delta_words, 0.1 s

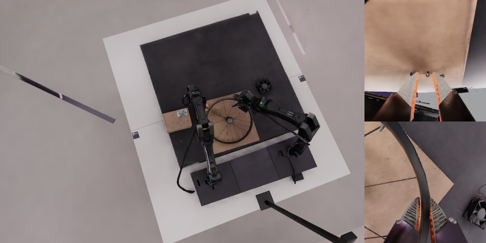R 385 1198 362, -14 92 38, 51 -26 82, 14. L 166 1285 345, 57 82 -5, 17 -6 98, 22. Camera 1303, 0 98 19, 100 0 0

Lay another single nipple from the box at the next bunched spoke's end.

R left 2 up 1 tipaway 0 close 4 L left 1 up 39 away 14 tipaway 6 open 1
